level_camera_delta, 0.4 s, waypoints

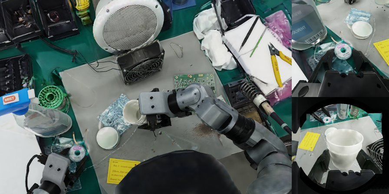R -14 651 132, -75 65 -10, -12 1 99, 59. L -188 704 31, 32 61 72, 91 1 -41, 47. Camera 714, 0 96 26, 100 0 0

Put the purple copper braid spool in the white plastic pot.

R500500500500500500459 L501502499499500500453
